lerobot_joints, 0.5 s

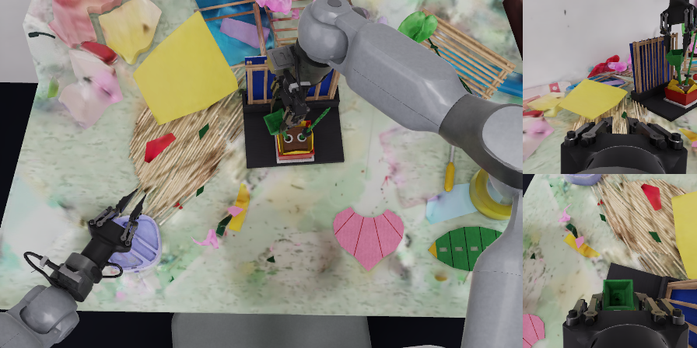R joints 29 68 -79 59 32 -18 -72, 569 -45 177, -12 24 -96, 96 26 -6, 43. L joints 23 -11 61 -104 -50 -27 -11, 452 246 151, 80 -53 -29, -58 -80 -13, 21. Camera 124 37 1326, 28 -3 -96, -11 -99 0
{"right_j1.pos": 28.6, "right_j2.pos": 67.6, "right_j3.pos": -78.6, "right_j4.pos": 59.3, "right_j5.pos": 31.8, "right_j6.pos": -18.2, "right_j7.pos": -71.8, "right_grip.pos": 48, "left_j1.pos": 22.9, "left_j2.pos": -11.4, "left_j3.pos": 61.5, "left_j4.pos": -103.5, "left_j5.pos": -49.8, "left_j6.pos": -27.5, "left_j7.pos": -10.6, "left_grip.pos": 23}

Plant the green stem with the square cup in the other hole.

{"right_j1.pos": 29.5, "right_j2.pos": 68.5, "right_j3.pos": -81.5, "right_j4.pos": 58.9, "right_j5.pos": 34.6, "right_j6.pos": -17.4, "right_j7.pos": -70.4, "right_grip.pos": 33, "left_j1.pos": 22.9, "left_j2.pos": -11.4, "left_j3.pos": 61.5, "left_j4.pos": -103.5, "left_j5.pos": -49.8, "left_j6.pos": -27.5, "left_j7.pos": -10.6, "left_grip.pos": 25}
